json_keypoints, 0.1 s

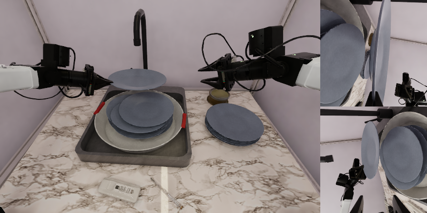R 401 -147 301, 50 77 -41, -23 -34 -91, 37. L 458 194 233, 45 -81 -37, 28 -27 92, 3. Camera -79 1 563, 77 -1 -64, 0 -100 2
{"right": {"points": [341.1, -239.0, 350.0, 407.5, -137.5, 327.4, 394.6, -156.7, 275.3]}, "left": {"points": [403.6, 291.3, 277.8, 460.7, 190.7, 243.8, 454.4, 196.9, 222.8]}}

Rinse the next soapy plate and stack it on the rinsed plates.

{"right": {"points": [375.7, -185.2, 358.7, 443.6, -83.0, 345.3, 432.8, -99.5, 290.6]}, "left": {"points": [400.9, 290.9, 304.7, 458.6, 188.6, 278.4, 454.6, 193.2, 259.3]}}
